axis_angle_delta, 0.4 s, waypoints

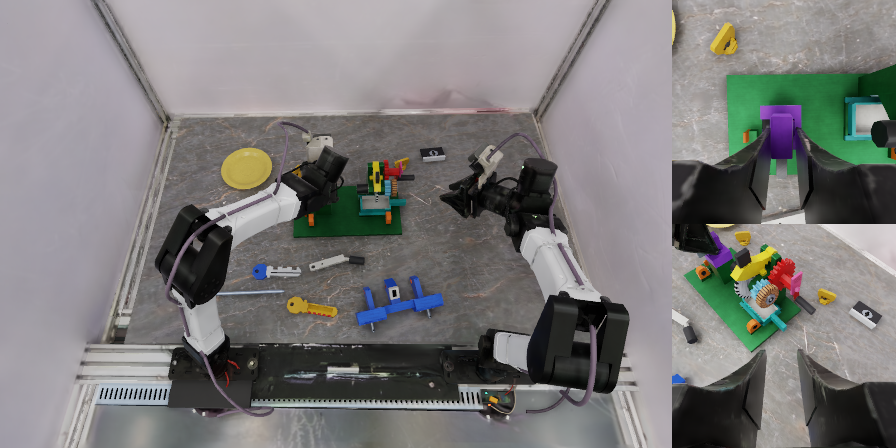R 347 -222 188, 62 73 -30, 76 -65 0, 32. L 406 70 106, 73 0 -68, 2 -100 2, 21. Camera -160 0 962, 48 4 -88, 2 -100 -3

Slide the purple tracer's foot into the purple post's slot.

right rotation: -0.90 0.19 -0.40 0.6; gripper: 3.1
left position: 0.0 -0.1 0.0; rotation: -0.47 0.83 -0.29 0.6; gripper: 3.8
